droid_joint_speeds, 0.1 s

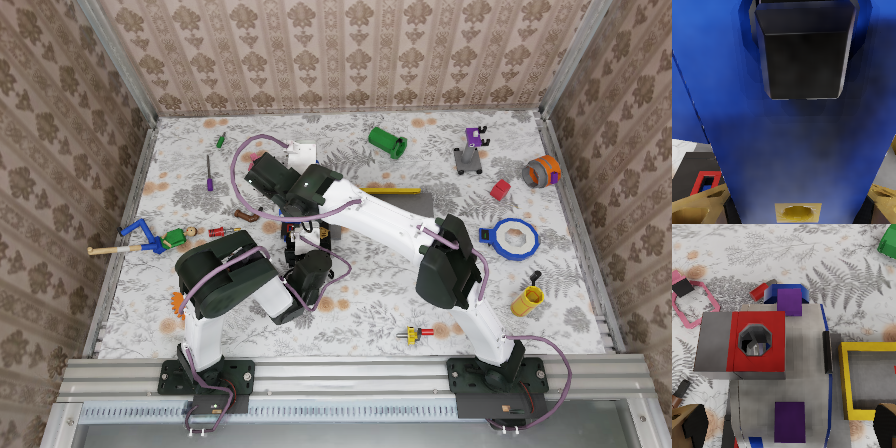R joints 58 127 124 -58 39 49, 366 88 194, 73 -1 -68, -2 -100 -1, 76. L joints -52 112 27 62 -51 -17, 325 91 47, 97 1 -26, 1 -100 -1, 48. Camera -158 1 948, 49 3 -87, 0 -100 -3

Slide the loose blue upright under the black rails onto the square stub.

[-0.04, 0.05, -0.02, 0.08, -0.02, -0.04, 0.18, 0.00, 0.00, 0.00, 0.00, 0.00, 0.00, 0.97]
